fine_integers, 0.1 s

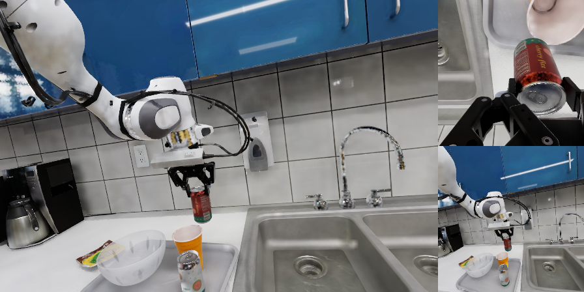R 535 -143 225, 27 0 -96, -2 100 0, 57. Camera -64 -371 430, 97 23 -11, 21 -97 -15
53529,-14322,22484,-220,28638,-2,5728

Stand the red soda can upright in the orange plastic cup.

50488,-11920,23403,-42,28619,-17,1733
